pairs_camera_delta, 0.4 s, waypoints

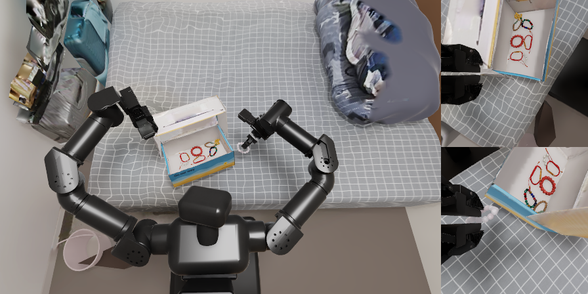R 137 -15 1229, -27 34 90, 64 -64 43, 12. L -320 -68 1044, 0 39 92, -87 46 -20, 5. Camera 1360, 0 -36 -93

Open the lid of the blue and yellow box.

R: position x=+0 y=+0 z=+0 rotation rx=+0.0 ry=+0.1 rz=+0.1 grip=-12 | L: position x=+7 y=+10 z=-14 rotation rx=-1.8 ry=+0.9 rz=-0.9 grip=-5
